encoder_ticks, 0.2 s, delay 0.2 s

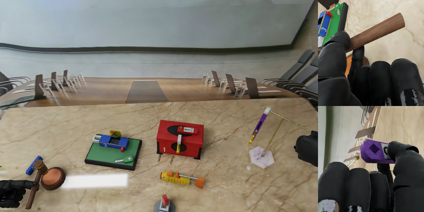R joints -135 -26 118 -104 -126 -11 -23, 427 -486 206, 48 -50 -72, -71 -71 1, 9, tips 14 -135 183, 14 -155 183, -3 -130 114, 11 -124 105, 25 -126 96. L joints 82 -35 -85 -55 -17 35 -64, 383 432 107, 35 -94 -1, 2 2 -100, 12, tips -8 143 198, -10 155 184, -25 138 99, -4 131 97, 12 130 94. Camera 33 23 810, 70 -2 -71, -5 -100 -2
512,1757,3386,866,610,1922,1785,9,14,-135,183,14,-155,183,-3,-130,114,11,-124,105,25,-126,96,2977,1647,1085,1417,1850,2443,1325,12,-8,143,198,-10,155,184,-25,138,99,-4,131,97,12,130,94

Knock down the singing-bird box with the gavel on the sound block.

507,1756,3406,854,613,1902,1782,0,14,-135,183,14,-155,183,-3,-130,114,11,-124,105,25,-126,96,2922,1595,1118,1537,1874,2367,1320,0,-8,143,198,-10,155,184,-25,138,99,-4,131,97,12,130,94
